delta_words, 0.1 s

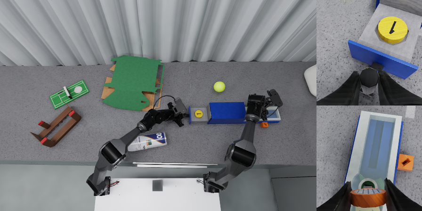R 553 940 365, 51 85 15, 22 4 -97, 36. L 143 992 361, 66 68 32, 43 0 -90, 20. Camera 1056, 0 92 38, 100 0 0

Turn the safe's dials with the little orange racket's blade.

R right 2 down 14 away 3 tipnear 2 tipleft 1 close 36 L right 0 tipaway 0 close 20
